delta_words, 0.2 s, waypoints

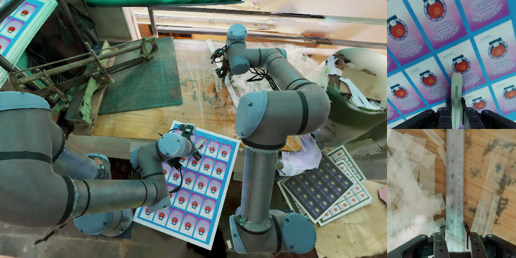R 180 951 687, 0 100 0, -95 0 -30, 30. L 4 938 289, 24 94 24, -71 0 70, 16. Camera 965, 0 92 38, 100 -1 0

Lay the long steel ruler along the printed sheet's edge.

R down 1 tipaway 0 close 30 L left 2 down 1 near 1 cw 1 open 24
